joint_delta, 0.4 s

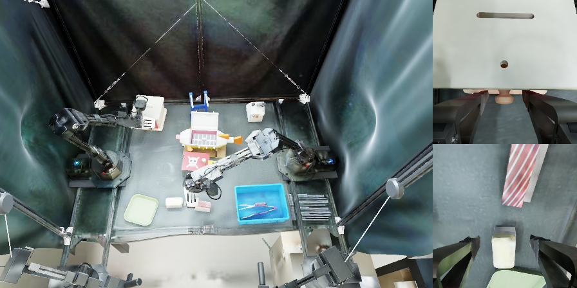R joints 20 39 -28 -4 66 -158, -185 81 66, 0 20 -98, -100 0 0, 57. L joints 39 -15 60 54 28 -88, 240 304 60, 57 -9 -82, -14 -99 1, 45. Camera -690 -14 1340, 53 -3 -85, -4 -100 1

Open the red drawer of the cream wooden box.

R500500500500500500501 L502512508516496489501
